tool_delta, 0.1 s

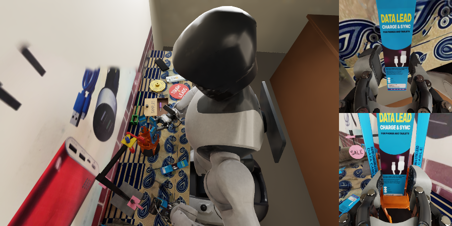R -89 860 497, -70 -20 -68, -70 1 71, 41. L 7 999 94, -21 95 24, 41 -14 90, 41. Camera 1055, 0 82 57, 100 0 0

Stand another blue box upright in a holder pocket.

R500515500518500502489 L505505486489514498459
